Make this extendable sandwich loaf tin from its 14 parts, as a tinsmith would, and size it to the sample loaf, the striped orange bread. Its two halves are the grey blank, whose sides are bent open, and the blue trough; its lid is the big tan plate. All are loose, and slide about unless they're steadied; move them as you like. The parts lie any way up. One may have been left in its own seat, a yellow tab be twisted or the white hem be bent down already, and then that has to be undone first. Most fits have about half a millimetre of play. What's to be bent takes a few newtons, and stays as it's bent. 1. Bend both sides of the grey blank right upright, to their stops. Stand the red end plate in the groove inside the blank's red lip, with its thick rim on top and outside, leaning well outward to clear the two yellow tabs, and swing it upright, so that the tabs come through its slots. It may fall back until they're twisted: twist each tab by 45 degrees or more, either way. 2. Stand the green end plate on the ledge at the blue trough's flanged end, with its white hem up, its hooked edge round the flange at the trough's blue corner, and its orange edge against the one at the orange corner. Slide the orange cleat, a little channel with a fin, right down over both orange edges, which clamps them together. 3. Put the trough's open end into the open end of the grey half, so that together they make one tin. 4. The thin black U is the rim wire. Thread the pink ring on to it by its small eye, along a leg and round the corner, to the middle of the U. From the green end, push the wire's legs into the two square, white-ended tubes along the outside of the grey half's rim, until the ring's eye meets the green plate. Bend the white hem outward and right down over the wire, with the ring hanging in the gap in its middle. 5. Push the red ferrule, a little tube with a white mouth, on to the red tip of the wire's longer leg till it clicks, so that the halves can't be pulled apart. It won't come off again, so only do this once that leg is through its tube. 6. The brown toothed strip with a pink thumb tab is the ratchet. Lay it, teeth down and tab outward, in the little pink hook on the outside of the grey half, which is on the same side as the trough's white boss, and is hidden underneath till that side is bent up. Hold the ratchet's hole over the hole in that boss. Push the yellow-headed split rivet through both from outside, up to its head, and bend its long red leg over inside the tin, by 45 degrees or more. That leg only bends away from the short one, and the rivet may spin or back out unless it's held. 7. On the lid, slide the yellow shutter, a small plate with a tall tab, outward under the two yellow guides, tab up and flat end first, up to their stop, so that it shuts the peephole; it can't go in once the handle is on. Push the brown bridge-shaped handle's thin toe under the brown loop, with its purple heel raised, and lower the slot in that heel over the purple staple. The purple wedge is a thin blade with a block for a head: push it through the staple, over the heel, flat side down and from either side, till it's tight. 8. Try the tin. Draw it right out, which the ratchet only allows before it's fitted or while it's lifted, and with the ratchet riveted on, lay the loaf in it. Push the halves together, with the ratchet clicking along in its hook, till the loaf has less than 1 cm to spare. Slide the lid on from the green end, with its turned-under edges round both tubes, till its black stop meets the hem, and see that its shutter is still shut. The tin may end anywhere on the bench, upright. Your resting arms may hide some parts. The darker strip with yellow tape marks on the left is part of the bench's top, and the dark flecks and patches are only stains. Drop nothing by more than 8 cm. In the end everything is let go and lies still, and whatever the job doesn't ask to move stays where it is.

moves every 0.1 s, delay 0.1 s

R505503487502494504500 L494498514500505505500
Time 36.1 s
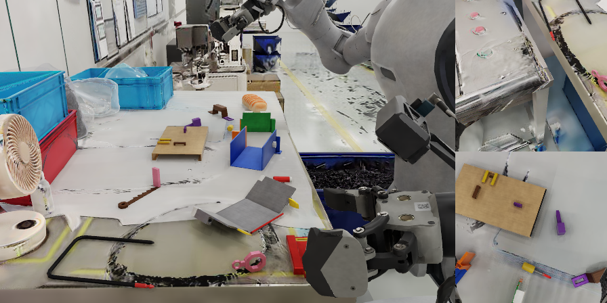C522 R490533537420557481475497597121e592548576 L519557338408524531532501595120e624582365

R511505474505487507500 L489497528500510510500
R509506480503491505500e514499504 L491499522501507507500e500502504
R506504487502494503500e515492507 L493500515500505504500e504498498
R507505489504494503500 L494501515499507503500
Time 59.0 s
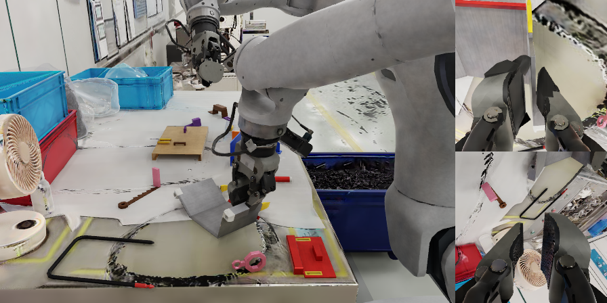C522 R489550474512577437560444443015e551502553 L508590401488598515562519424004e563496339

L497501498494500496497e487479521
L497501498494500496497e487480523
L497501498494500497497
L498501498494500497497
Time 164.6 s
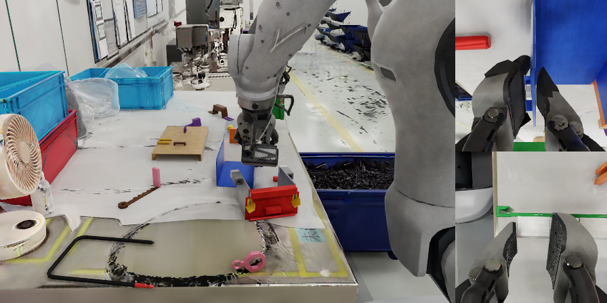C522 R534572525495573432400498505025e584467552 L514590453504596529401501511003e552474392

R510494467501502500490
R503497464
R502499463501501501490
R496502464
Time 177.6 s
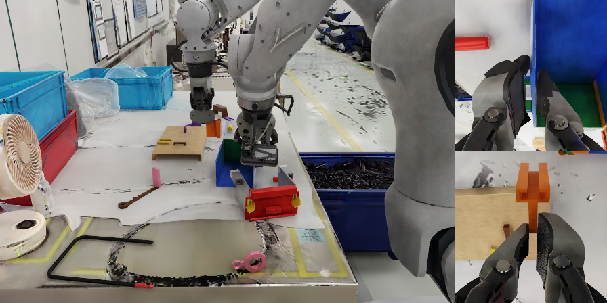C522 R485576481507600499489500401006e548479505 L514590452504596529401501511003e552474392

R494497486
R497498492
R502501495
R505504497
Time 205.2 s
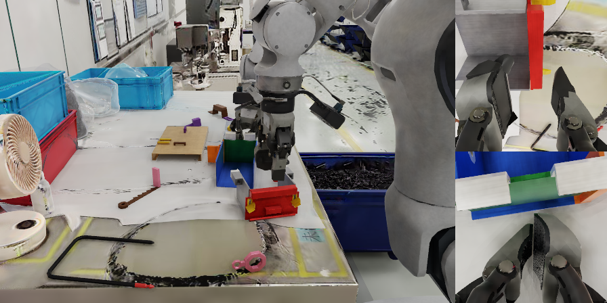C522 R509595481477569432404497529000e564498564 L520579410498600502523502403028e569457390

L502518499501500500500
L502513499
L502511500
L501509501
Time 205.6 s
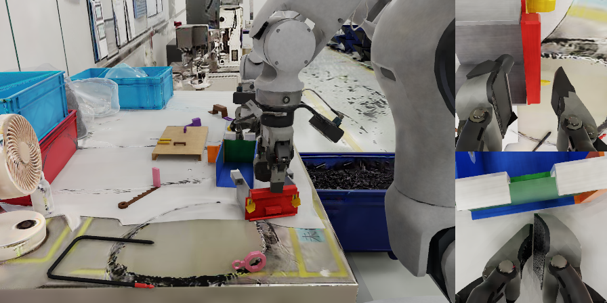C522 R509595481477569432404497529000e564498564 L520585410498600502523502403028e566459390

L501508501
L501507501
L501507501
L501507501
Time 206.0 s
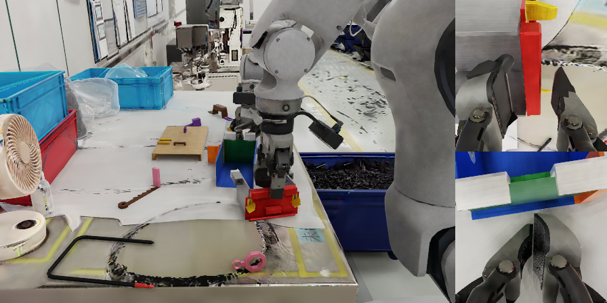C522 R509595481477569432404497529000e564498564 L520588410498600502523502403028e564461390

L501507500e495504495
L500504500500499500472e497503495
L500501501501499500472
L500500502501500500484
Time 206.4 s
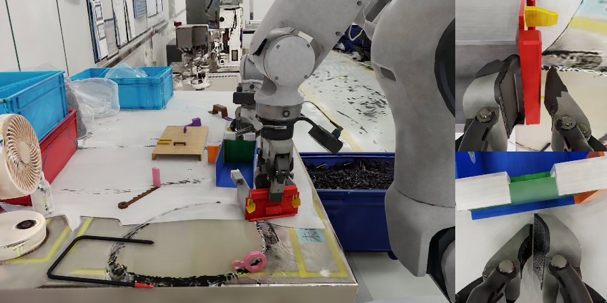C522 R509595481477569432404497529000e564498564 L520589410498600502523502403014e563462390

L501500501501500500487
L501500501500500500487
L500500501500500500487
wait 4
L492484501500504500490
L485468502500507500490
L469471504500512502490
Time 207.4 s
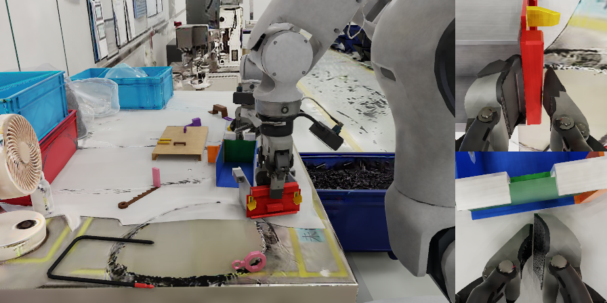C522 R509595481477569432404497529000e564498564 L519584410500600502518502402014e564461390

L463483505500515502490
L475493503500509501490
L479503502500508501490e487511498
L479510502499510500490e483515498
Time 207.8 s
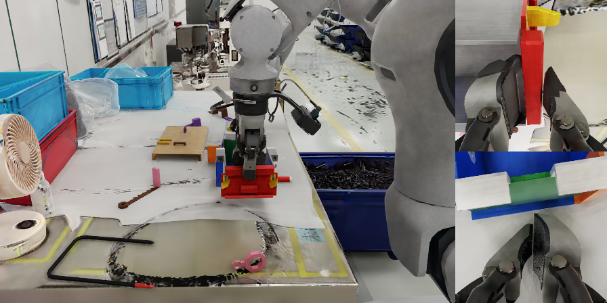C522 R509595481477569432404497529000e564498564 L508580412498600502502502400014e562463391

L479510504500509500490
L486506503500506500490
L492508503500503500490
L495510503
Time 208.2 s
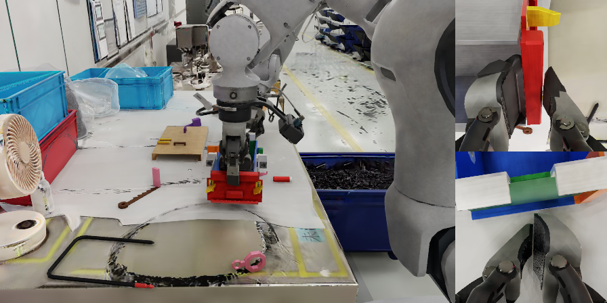C522 R509595481477569432404497529000e564498564 L501584414499600502493502400014e557467391

L496510503500502500490
L495507503
L496506503
L496506502500502501490
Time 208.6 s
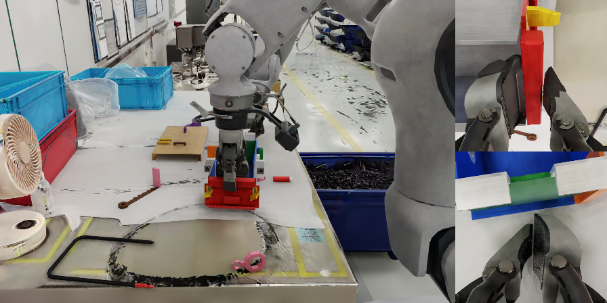C522 R509595481477569432404497529000e564498564 L500587415499600502491502400014e555470392

L497506502
L496505502
L497504501500501500490
L498502501
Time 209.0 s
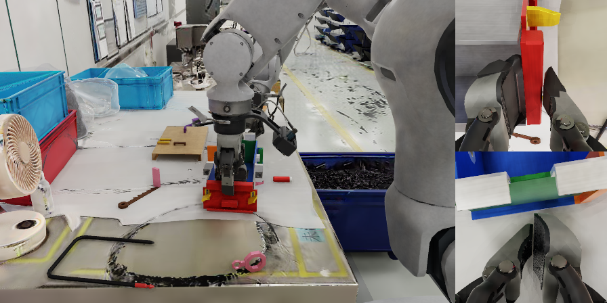C522 R509595481477569432404497529000e564498564 L500589416499600503489502401014e554471393

hold
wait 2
R500500497 L500500500
R500500495 L501500500
R500501493
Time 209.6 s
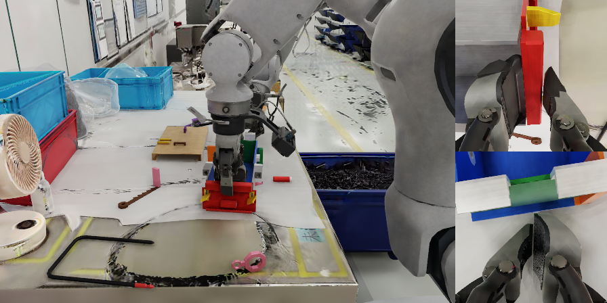C522 R508594480477569432404497529000e563498564 L499589416499600503489502401014e554472393

R500501493
R500501492
R499500491
R499500490
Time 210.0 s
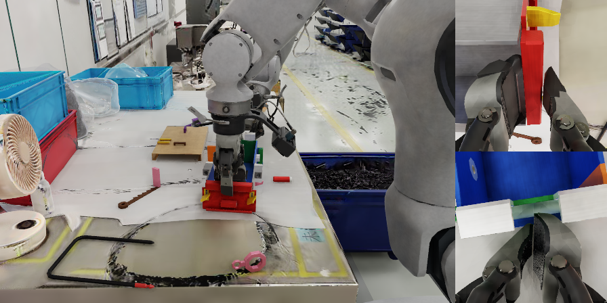C522 R508594477477569431404497529000e561498562 L499589416499600502489502401014e554471393

R500500489
R500501489
R500501489
R500500486
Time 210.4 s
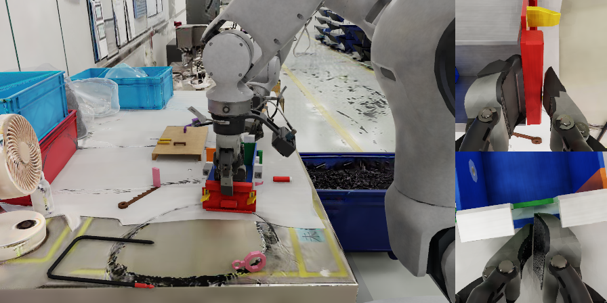C522 R507595473477569431404497529000e558498559 L499589416498600502489502401014e554471393

R500500483e492505493
R499500480e490506492
R499500478
R500500479
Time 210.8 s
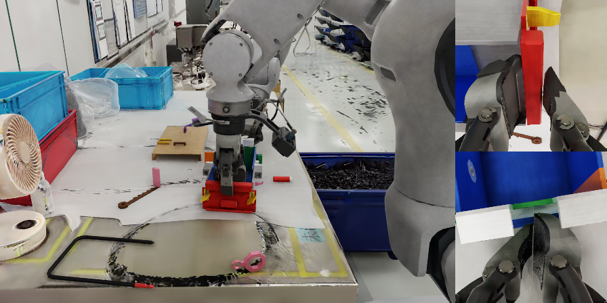C522 R506594466477569432405497530000e555499556 L499589416498600502489502401014e554471393

R500501483
R500501487
R500501493
R500500494
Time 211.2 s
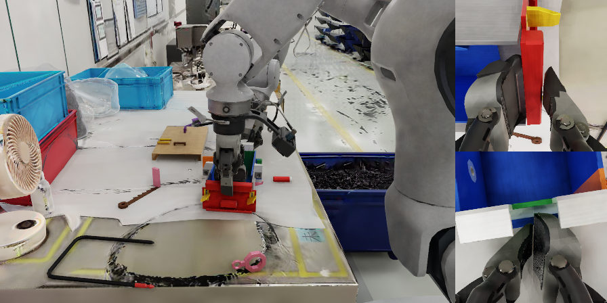C522 R506594460477569431404497529000e552499553 L499589416498600502489502401014e554471393

R500500493
R500500492
R500501493
R500501494e498505499
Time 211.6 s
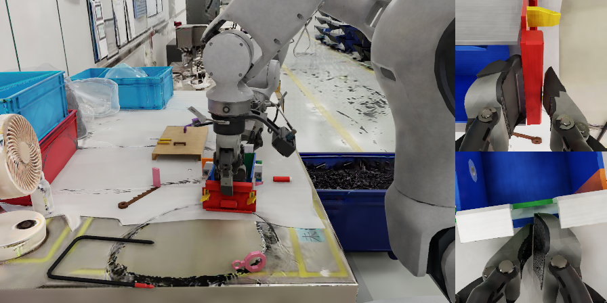C522 R506594458477569431404497529000e551500551 L499589416498600502489502401014e554471393

R500500494e498505500
R500500495
hold
hold
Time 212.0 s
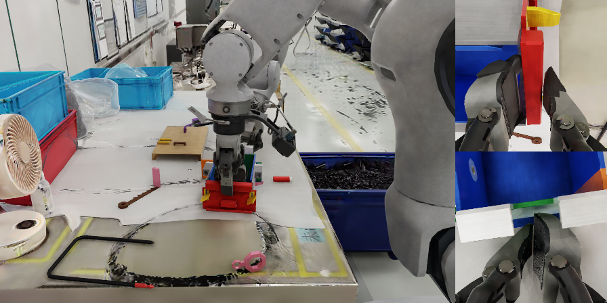C522 R506595456477569431404497529000e550501551 L499589416498600502489502401014e554471393

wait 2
R500487509497499496500 L500500500499500500514
R500475517494498492500 L500500500499500500513
R494469523493500492500 L500500500500500500511
R494471525492500492500
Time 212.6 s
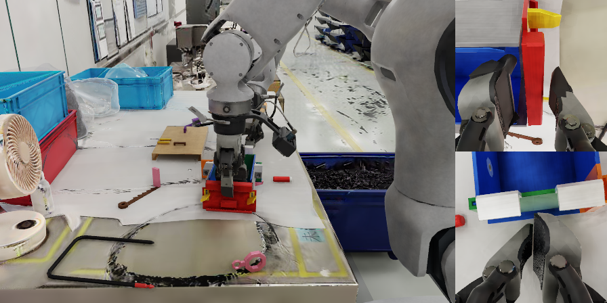C522 R507587460486566426404508526000e554500556 L500590416499600502489502401025e554471393

R495471526491499492500
R494475525493500493500e517507522
R495476526492501494500e518511522 L499495500
R497474526488501493500 L499490500
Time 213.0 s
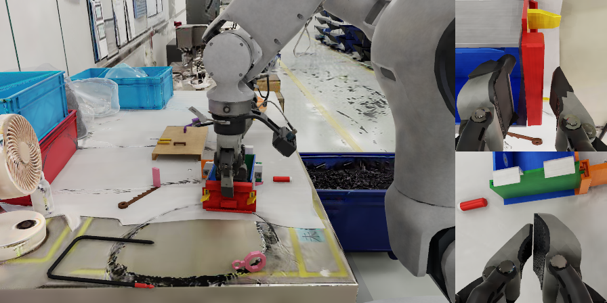C522 R507577469495557418405522521000e561501563 L500589416499600502489502401025e554471393

R496481523491501494500 L499491500
R495481526490502495514 L497482499
R498476530486503494509 L495471497
R496482527489505495509e520517518 L488478493
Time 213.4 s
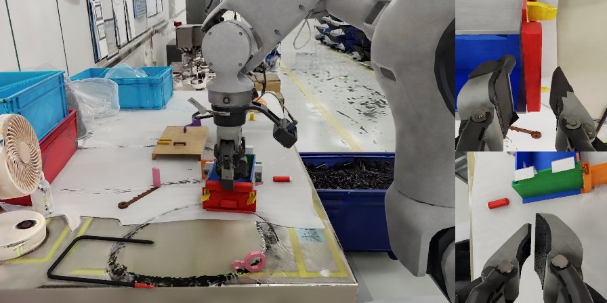C522 R507567479499543410407534517010e567505569 L499582415500600502489502401025e555469393

R496489519493504497500e515515514 L484493491
R499490512494502498505 L485502489
R499492513495503498500 L485503489
R499492512495503499505 L485503489
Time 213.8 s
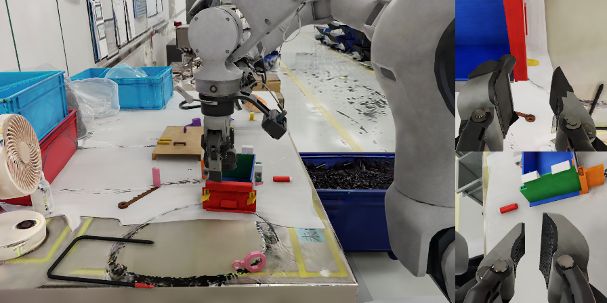C522 R506563485496535406409538518014e573509574 L493580412499600502488502401025e555470392

R500492513495503499500 L485503489
R499489517493504498500 L479504484499500500495
R499486522491506497500 L473505480499500500495
R498485524490508497500 L470506478e484524489
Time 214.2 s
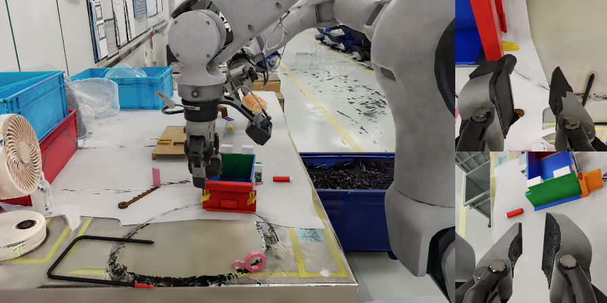C522 R506559491492526404411542519017e579513577 L485582407499600502488501401022e550476390

R499488525491509497500 L469506478500500500495e484527488
R500491524492508497500 L469506480
R500492522493508497500 L472506481
R500495515495505499500 L482505486
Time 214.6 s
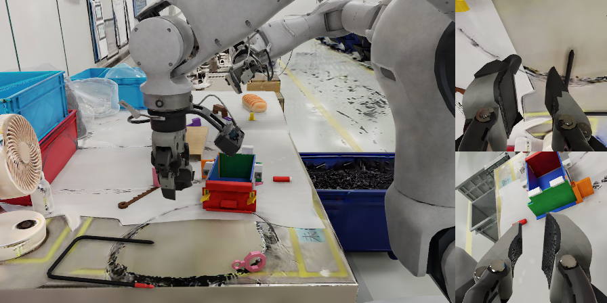C522 R506554500482515403415548523017e588520581 L472583399499600502488502401017e545485388

R500498512497505499500 L486504488
R500499511497505499500 L486503489
R501499511497505498500 L486503489
R501499509497504499500 L488504492
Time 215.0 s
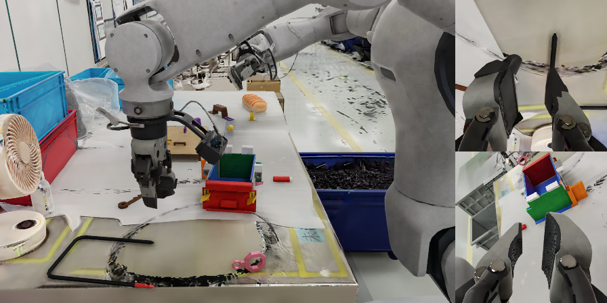C522 R506553504476511404418550527017e593522582 L467584395499600502488502401017e542493387

R501499508498503499500 L491503493
R500500506 L493502495
R500500505499502499500 L494502496
R500500505 L495502497
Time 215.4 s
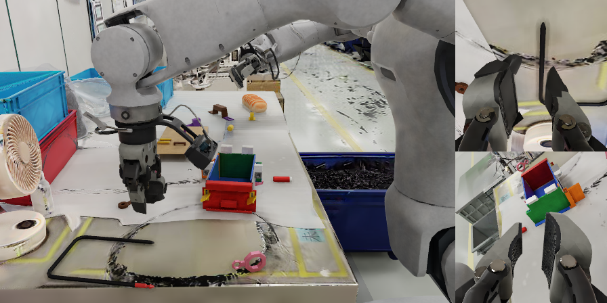C522 R506553507473509404419551528017e595523582 L463585393499600502488502401017e540498387

R501500505499502500500 L495502496
R501500504499502500500 L495501496
R501500504499502499500 L495501497
R500501503494504477500 L497501499
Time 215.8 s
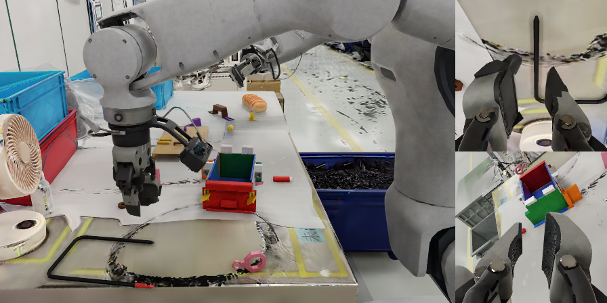C522 R506553508470508405420552529017e597524582 L461585392499600502488502401017e539501387

R500501502488505454500
R503501500486504445500
R503500500486504444500
R502499500486504447500
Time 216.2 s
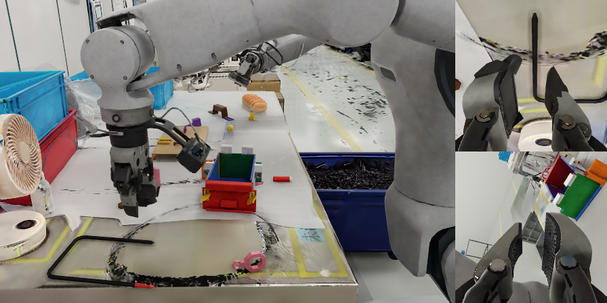C522 R506553509470511405479596518017e597524583 L461586392499600502488502401017e539503388

R501500500487504448500
R501501500487504448500
R501500500487505448500
R501501500487505448500
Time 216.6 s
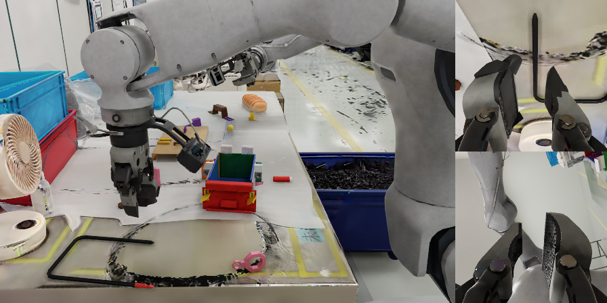C522 R507553509472512405554584495017e597524583 L461586392499600502488502401017e539503388

R501501500487505448500
R501501500493502470500
R501501500499500493500
hold
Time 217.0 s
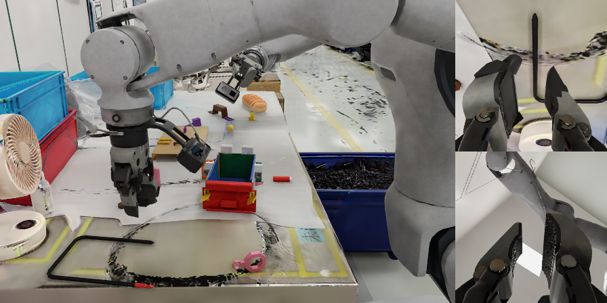C522 R507554508474512404585550483017e597524583 L461586392499600502488502401017e539503388

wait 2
L500512499
L501522499499501500500
L502525500
L501517501
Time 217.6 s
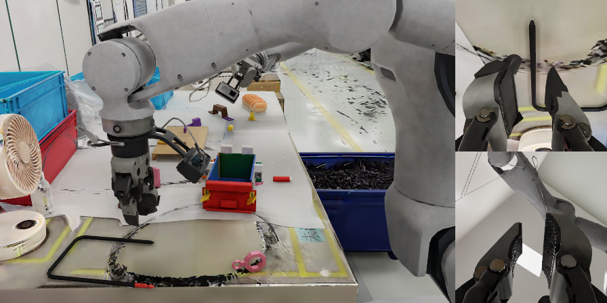C522 R507554508474512404585550483017e597524583 L461592392499600501487501401017e538506388

L500513500
L499511499
L500511500
L500509500
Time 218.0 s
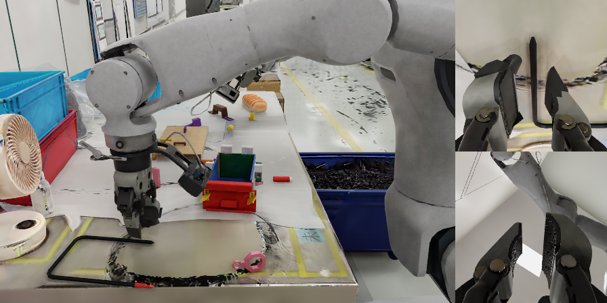C522 R507554508474512404585550483017e597524583 L461597391499600501487501401017e538509388

L500507500
L499505500
L499505500
L499506500
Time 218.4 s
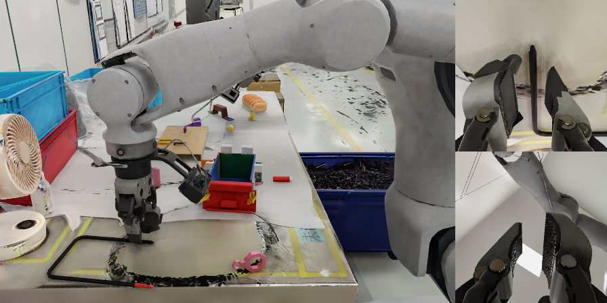C522 R507554508474512404585550483017e597524583 L461599391499600501487501401017e538511388

L500506500
L500504500500500500483
L500501500500500500483
L500500500500500500493
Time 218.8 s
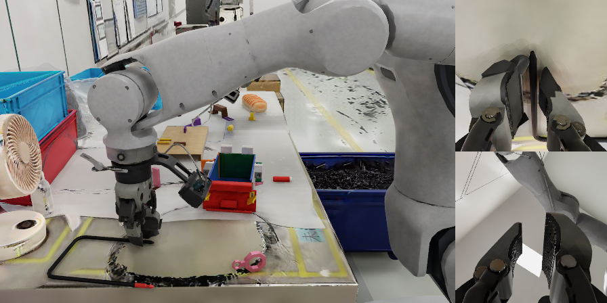C522 R507554508474512404585550483017e597524583 L461601391499600501487501401003e538512389

hold
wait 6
R498501500501500501500e499500500
R493503500503501504500e495498499
R484507500505501508500e488496498
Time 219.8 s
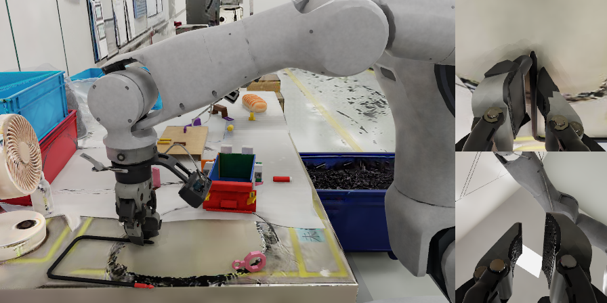C522 R506554509473514405583553484017e595523582 L461601391499600501487501401003e538512389

R477510498508501512500e481494496
R472512496511500516500e476493494
R469511493512499520500e472493492
R466510489512498523500e468493489
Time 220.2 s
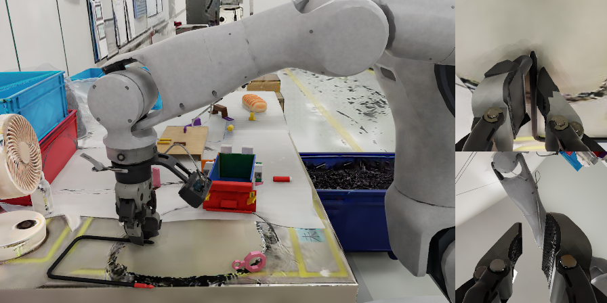C522 R495559508467521408569572492017e587521580 L461601391499600501487501401003e538512389

R465509483512496524500e464494486
R466508477512493526500e462496483
R469506471511491528500e461498480
R474505465510489529500e461500477
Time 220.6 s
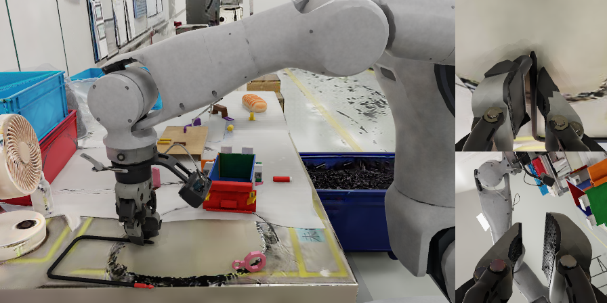C522 R480562502465525410536592512017e573520575 L461601391499600501487501401003e538512389

R480504460508487529500e462502474
R486503456506485528500e464504472
R492504453505484526500e466506471
R498504453503483524500e469508470
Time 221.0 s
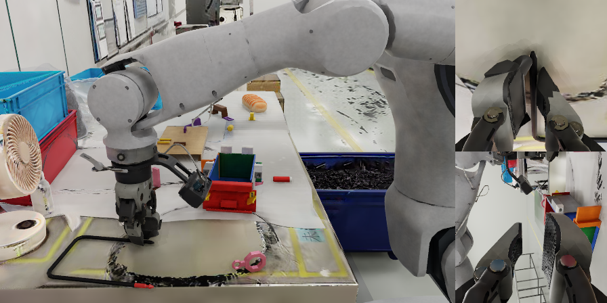C522 R473563486473523406492596526017e559521565 L461601391499600501487501401003e538512389

R503505455501483522500e473509471
R507506459500485520500e478509473
R509506463500486517500e482508476
R509505470499488513500e486507480
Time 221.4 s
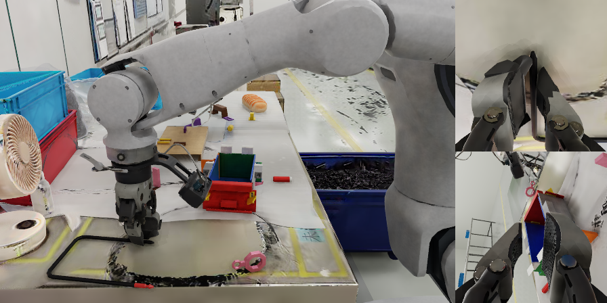C522 R474564470488519403459588523017e550523556 L461601391499600501487501401003e538512389

R508503478499491509500e490506485
R506503486500495505500e495503492
R503500494e498501497
R501499498
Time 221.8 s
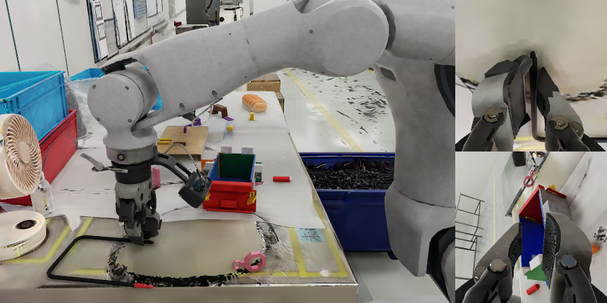C522 R476565464494519402450584519017e547525551 L461601391499600501487501401003e538512389

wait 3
R499500499e500501500
R497502501501501501500e500501500
R494506503502503503500e501500501
R491508505503504504500e501500502
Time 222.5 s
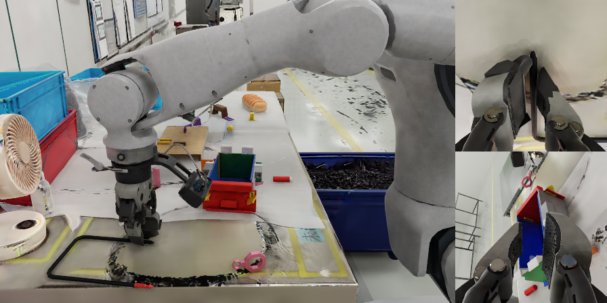C522 R475566464492520402448583521017e547525551 L461601391499600501487501401003e538512389

R488511508505505505500e502500503
R484511510505506507500e502500503
R482511512506507508500e502500504
R480512513507507510500e503500504
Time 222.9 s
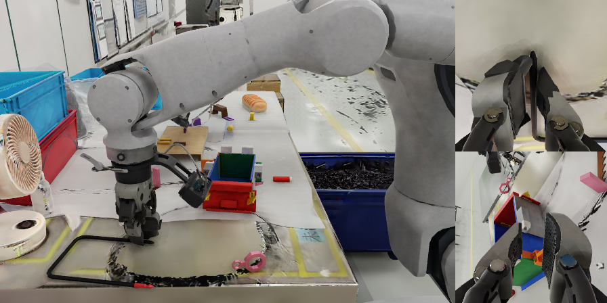C522 R469571468482526405442575531017e547525552 L461601391499600501487501401003e538512389

R478511515507508511500e503500504
R477508517506508513500e503500505
R477506519506507515500e504500505
R477504520507507516500e504500505
